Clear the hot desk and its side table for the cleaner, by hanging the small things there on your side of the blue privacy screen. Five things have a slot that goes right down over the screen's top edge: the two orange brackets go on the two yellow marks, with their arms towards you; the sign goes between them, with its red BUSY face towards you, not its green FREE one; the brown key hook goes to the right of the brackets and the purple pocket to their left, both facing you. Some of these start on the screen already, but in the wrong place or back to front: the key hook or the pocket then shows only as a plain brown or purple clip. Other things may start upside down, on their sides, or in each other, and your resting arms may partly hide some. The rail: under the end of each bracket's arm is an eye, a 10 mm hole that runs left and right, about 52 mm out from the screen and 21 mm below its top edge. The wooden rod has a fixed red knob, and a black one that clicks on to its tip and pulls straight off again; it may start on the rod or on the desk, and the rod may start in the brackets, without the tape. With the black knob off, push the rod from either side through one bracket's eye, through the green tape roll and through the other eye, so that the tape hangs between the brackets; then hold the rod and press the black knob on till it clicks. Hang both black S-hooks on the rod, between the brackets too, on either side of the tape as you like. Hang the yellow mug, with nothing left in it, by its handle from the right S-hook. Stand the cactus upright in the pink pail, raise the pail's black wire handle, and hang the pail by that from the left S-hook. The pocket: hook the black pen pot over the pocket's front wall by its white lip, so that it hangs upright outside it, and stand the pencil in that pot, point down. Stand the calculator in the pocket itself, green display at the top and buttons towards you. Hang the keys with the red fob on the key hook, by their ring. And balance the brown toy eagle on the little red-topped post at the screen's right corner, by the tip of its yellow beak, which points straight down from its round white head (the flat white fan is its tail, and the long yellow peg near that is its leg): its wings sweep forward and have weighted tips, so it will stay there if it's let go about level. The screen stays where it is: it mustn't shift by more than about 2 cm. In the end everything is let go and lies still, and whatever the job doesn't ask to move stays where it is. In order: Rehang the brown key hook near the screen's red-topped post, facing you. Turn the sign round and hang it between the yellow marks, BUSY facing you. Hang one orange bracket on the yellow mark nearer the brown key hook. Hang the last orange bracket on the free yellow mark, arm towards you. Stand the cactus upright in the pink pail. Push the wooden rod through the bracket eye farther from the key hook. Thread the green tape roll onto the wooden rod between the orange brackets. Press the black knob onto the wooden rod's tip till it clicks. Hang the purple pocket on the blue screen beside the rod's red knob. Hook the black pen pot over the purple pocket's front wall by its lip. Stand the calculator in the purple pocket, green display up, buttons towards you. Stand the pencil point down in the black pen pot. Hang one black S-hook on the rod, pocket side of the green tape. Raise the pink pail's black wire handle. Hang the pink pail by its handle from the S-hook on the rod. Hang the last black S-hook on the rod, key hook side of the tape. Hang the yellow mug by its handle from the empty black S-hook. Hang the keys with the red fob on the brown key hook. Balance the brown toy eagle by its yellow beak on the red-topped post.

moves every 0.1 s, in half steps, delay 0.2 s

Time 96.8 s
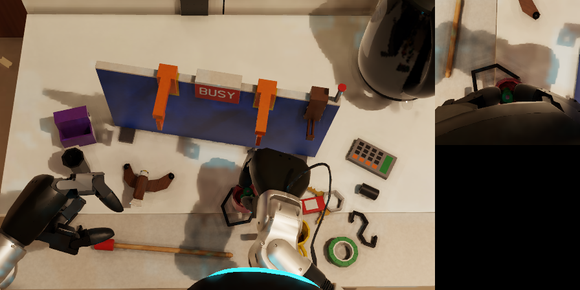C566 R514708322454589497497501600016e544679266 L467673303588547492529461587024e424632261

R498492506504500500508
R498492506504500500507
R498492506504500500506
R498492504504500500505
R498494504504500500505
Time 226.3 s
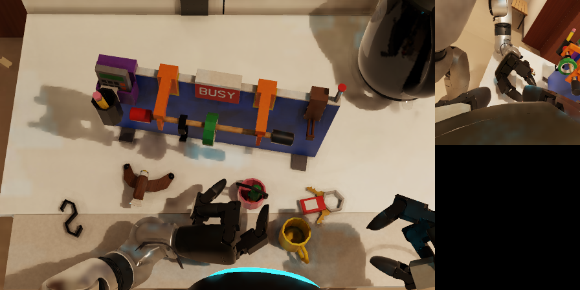C566 R551673295405532502487457589034e585631250 L514703319552508585585502448065e458674278

L496516522498494502474
L491510515498494502474
L492504505498498500480
L496502504498498498493
L496502502498498500494
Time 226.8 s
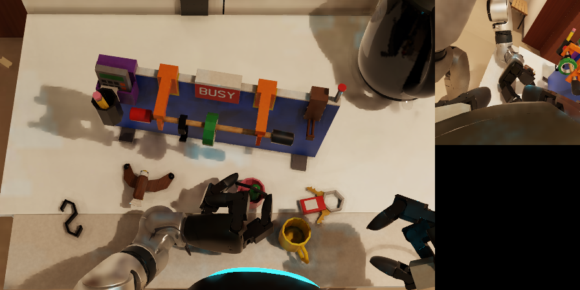C566 R551673295405532502487457589034e585631250 L514705324551509585585503448051e467675279

L496502502498498500494
L502500498498500500494
L492474499498498500505
L486442497498496498500
L473434488500498496500e404448527
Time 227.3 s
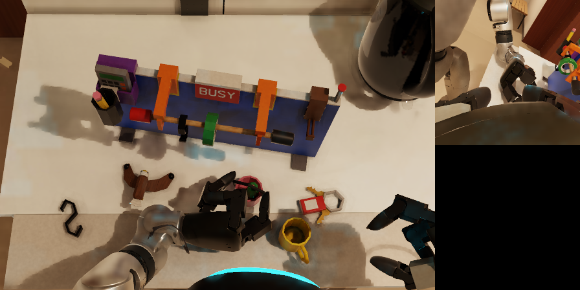C566 R551673295405532502487457589034e585631250 L513705325549510587587502451051e463673280

L465440487500498494500e425446522
L445454494496492494500
L434464503494490494500
L437466515498490496500
L447472518500492494500
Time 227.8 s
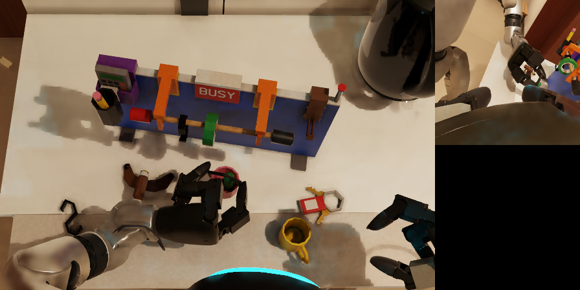C566 R551673295405532502487457589034e585631250 L501694325544512589589503455051e447665282

L453476518502492496500
L465482515502492496500
L471484520502492498500
L480488522502494498500e499490508
L478490526502492500500
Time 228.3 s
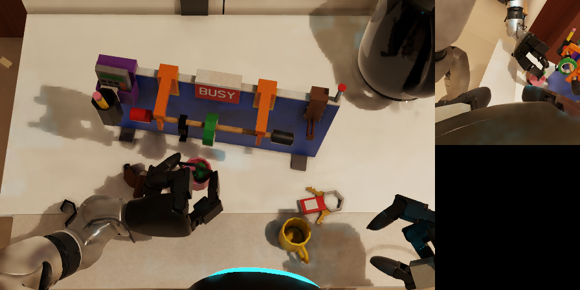C566 R551673295405532502487457589034e585631250 L493691327541512590591501458050e441661281

L478492524502492500500
L479494520502494500500
L482492521502494500500
L482490523502494500500
L486488521504494498500
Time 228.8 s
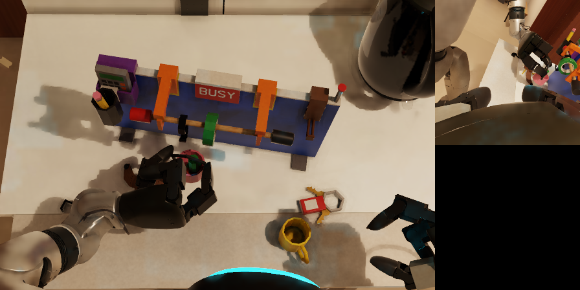C566 R551673295405532502487457589034e585631250 L490691330539513591592500461050e442660282

L487488517504494498500
L491488513
L493490511
L493490509
L493490509
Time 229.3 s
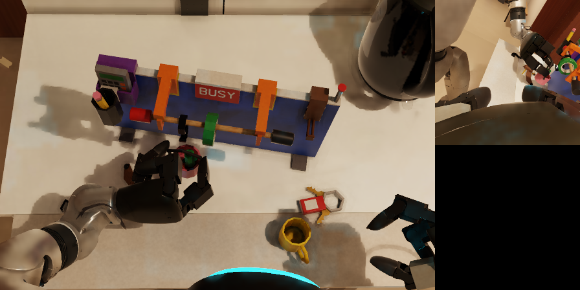C566 R551673295405532502487457589034e585631250 L489690332538513592592500462050e442660283

L494492506
L496494504
L496496504
hold
hold
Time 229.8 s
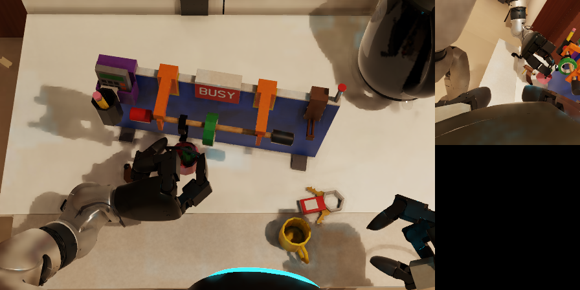C566 R551673295405532502487457589034e585631250 L488689332537512592593500463050e442660283

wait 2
L498500498494510504500
L496498496486518505500
L493502492481524507500
L499504488476526506500
L499506492484516503500
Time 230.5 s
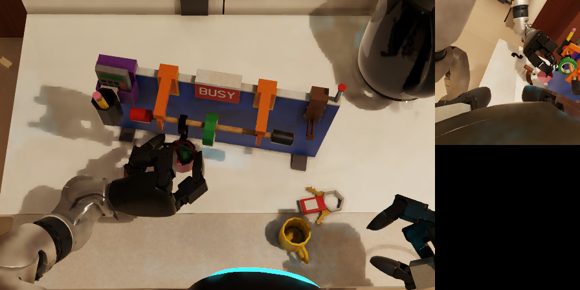C566 R551673295405532502487457589034e585631250 L487688333542515590591501458050e441658283

L500508494490506503500
L500506496
L502506496
L500506496
L500506496
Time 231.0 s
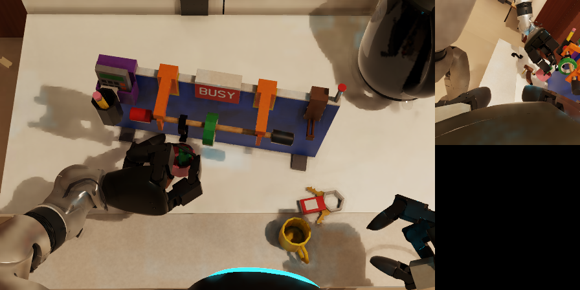C566 R551673295405532502487457589034e585631250 L487688332548522585587499451050e440655284

L500504498
hold
hold
hold
hold
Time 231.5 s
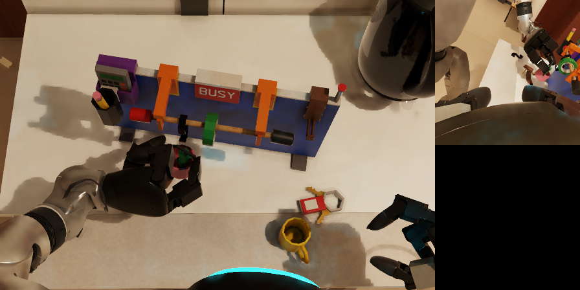C566 R551673295405532502487457589034e585631250 L487689332548523584587499450050e440656284

L502502502500504500500
L502506504498506500500
L503504512
L503500518
L504500522
L504500524
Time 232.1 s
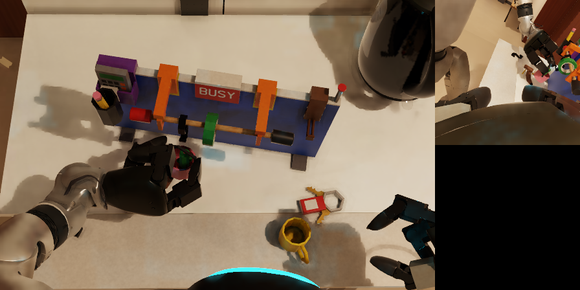C566 R551673295405532502487457589034e585631250 L487690333551525582585500448050e442656285

L502502522
L501504518
L499502514
L501504512
L501508510
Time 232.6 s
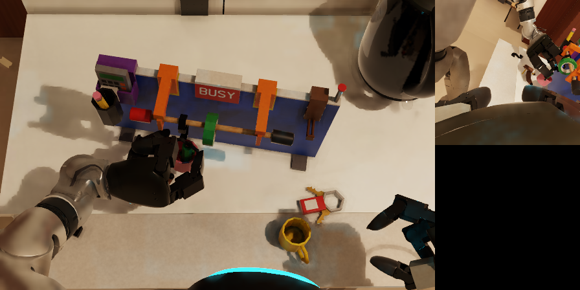C566 R551673295405532502487457589034e585631250 L488692336551525582585499448050e445658287

L501508508
L498504506
hold
hold
hold
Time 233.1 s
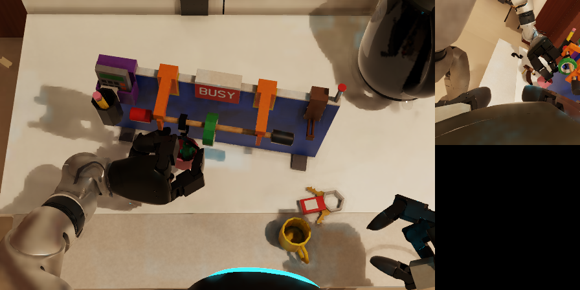C566 R551673295405532502487457589034e585631250 L488693337551525582585500448050e447660287

L500494494502498500500
L499492488502498504500
L501490482504500506500
L504490480502502506500
L505486484
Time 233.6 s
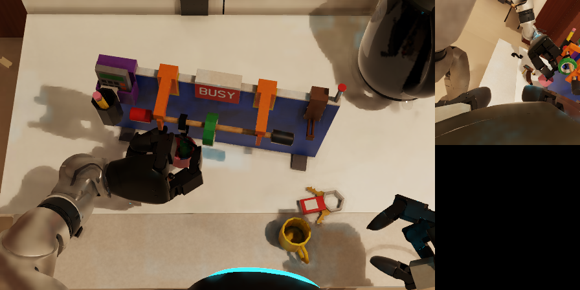C566 R551673295405532502487457589034e585631250 L487692336549524584586501450050e445658287

L505482486
L505486492
L504494494
hold
hold
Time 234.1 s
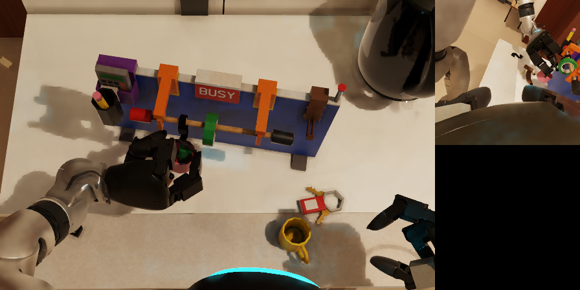C566 R551673295405532502487457589034e585631250 L487689334548525584586501450050e441655286

hold
L502498498498498500500
L502498500494494498500
L504498500492492497500
L504500500492492497500
L502500504494492498500
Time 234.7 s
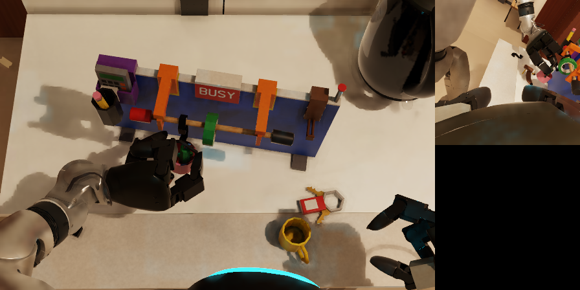C566 R551673295405532502487457589034e585631250 L488689334547526584588500452050e441655285

L501502510494494498500
L501504514496496498500
L501502518
L501502518
L501502518
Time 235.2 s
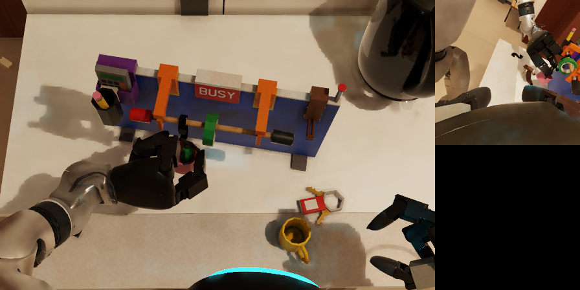C566 R551673295405532502487457589034e585631250 L488690335544529585589499454050e441655286

L499506514
L499508512
L499504508
L498502504
hold
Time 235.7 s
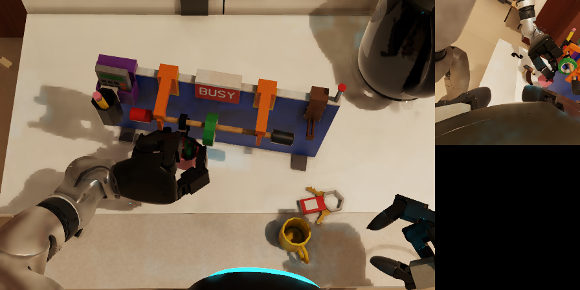C566 R551673295405532502487457589034e585631250 L489692337544529585589499454050e444657287

hold
hold
L498498496494496498500
L497496488488494499500
L501496482486492497500
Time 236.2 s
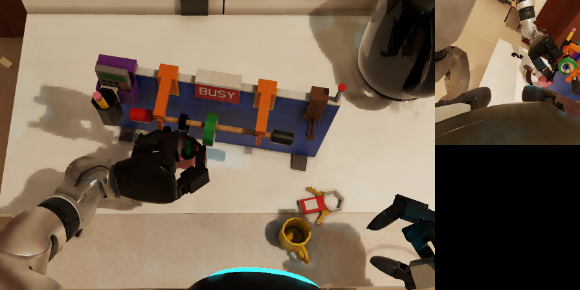C566 R551673295405532502487457589034e585631250 L488692337543529585589498455050e444657287

L503498480484492497500
L503500486490496497500
L501498486488496499500
L499496488486494499500
L501492484484494497500
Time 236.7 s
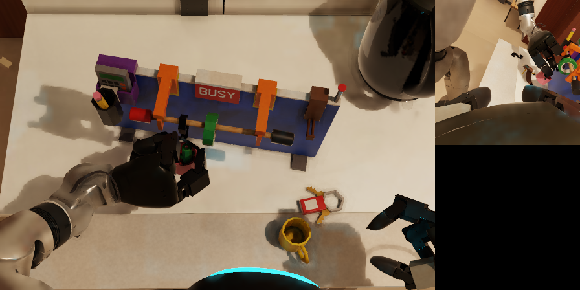C566 R551673295405532502487457589034e585631250 L488690335540535585591493460050e440654285

L503488488484492497500
L503492492490496499500
L504496496
hold
hold
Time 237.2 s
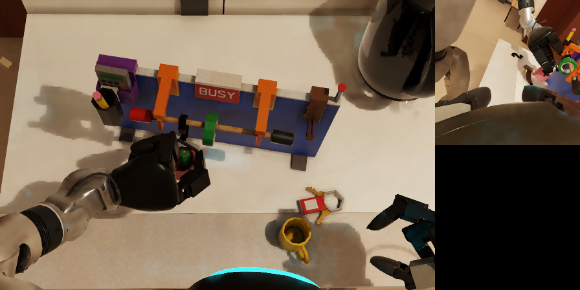C566 R551673295405532502487457589034e585631250 L487689333536543583593488466050e437651284

hold
L502498504
L505498508
L505498512
L505500514
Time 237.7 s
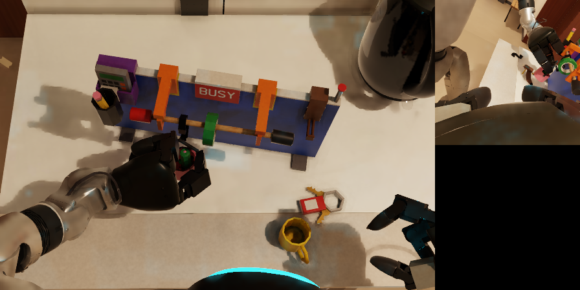C566 R551673295405532502487457589034e585631250 L488689333536543583593488466050e438651284

L503500514
L503500514
L501498510
L502496506
L502494504
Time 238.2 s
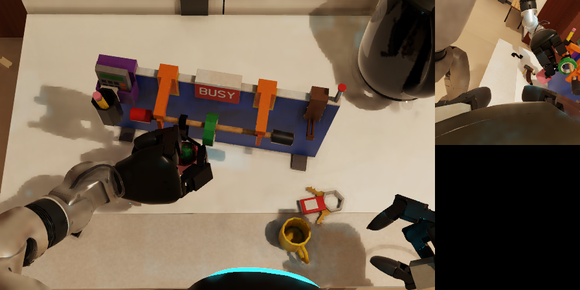C566 R551673295405532502487457589034e585631250 L488689336536544583593489466050e439652286

L502494504
L502494504
L502494504
L502496502
hold
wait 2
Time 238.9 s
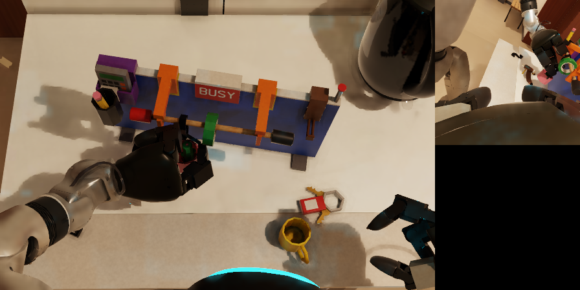C566 R551673295405532502487457589034e585631250 L488689336536543583593489466050e440652286

L500502502504498500500
L500504504510498499500
L500506504514496501500
L498508504514496503500
L498508504514498501500
L496510504514498501500
L496510504516500499500
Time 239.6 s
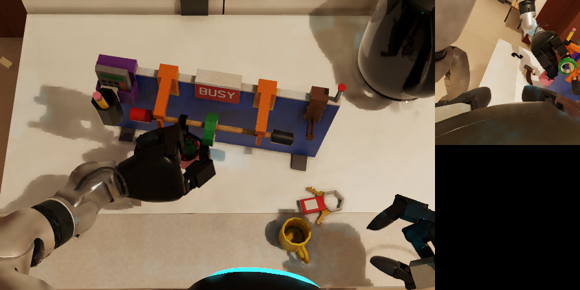C566 R552673295405532502487457589034e585631250 L489689337534537586594490467050e441654286

L498510504516500499500
L496508502510500501500
L496506500506500502500
L498504498
L498504498
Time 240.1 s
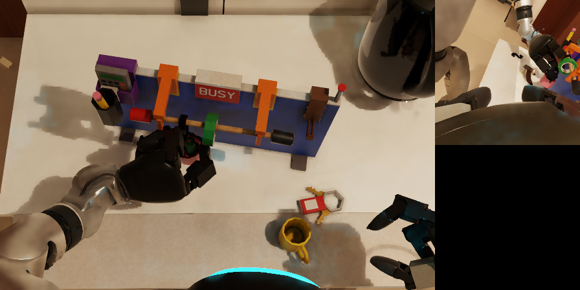C566 R552673295405532502487457589034e585631250 L489691338534528590594491467050e443658286

L500504496
L500504496
L500504496
L500504498
hold
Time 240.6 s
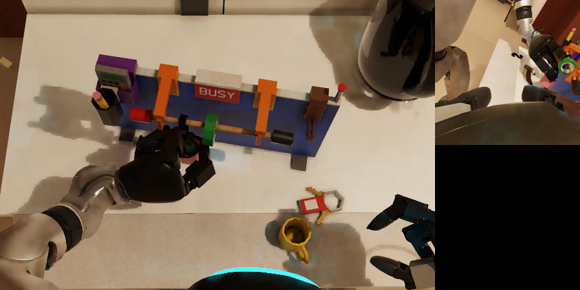C566 R552673295405532502487457589034e585631250 L489691338534527590594492467050e443658286

hold
hold
L500502498500500502523
L500502498500500502523
L500500498498500500514
L498500500498500500510
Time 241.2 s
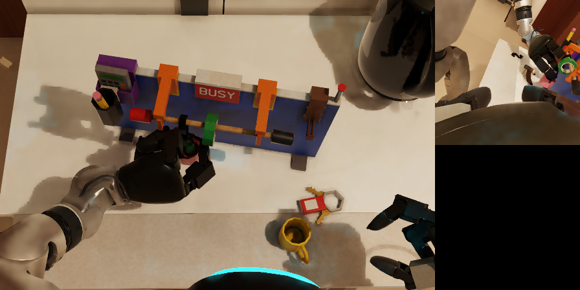C566 R552673295405532502487457589034e585631250 L489691338534527590594492466054e443658286

L498500500498500500508
L498500500500500500506
L500500500500500500506
L500500502500500500505
L500500502500500500505
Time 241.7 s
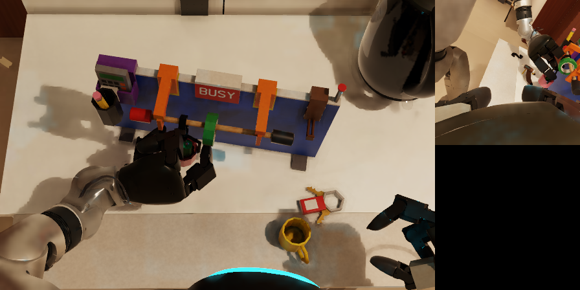C566 R552673295405532502487457589034e585631250 L489691338535528590594493466062e442658285

L495496482500500500505
L491494463
L488492449490496499500
L492494446480494499500
L474498444460484499492
L461506439444478498492
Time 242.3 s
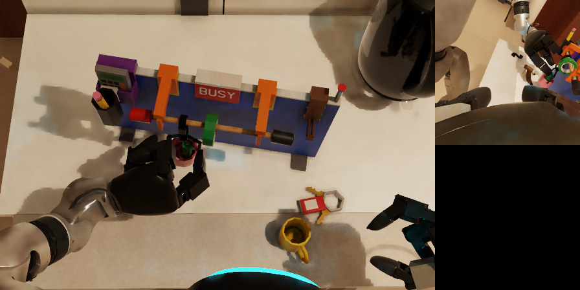C566 R552673295405532502487457589034e585631250 L486690333532531590595492469063e438655282

L435520435428472497486
L419528436421470496488
L403542437417468496484
L391546442419468496489
L396556448419468496493
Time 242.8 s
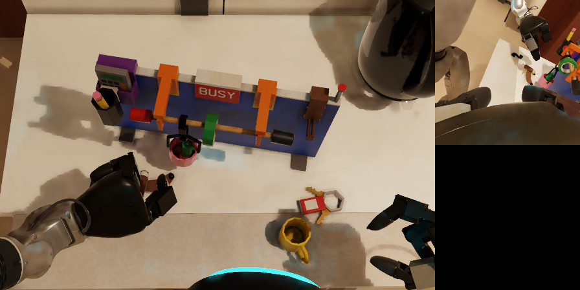C566 R552673295405532502487457589034e585631250 L468693320512571569599486497049e428642274

L394560456420466498500
L415558468426466498500
L428554475432468499500
L452548481442472500500
L467544486450476502500
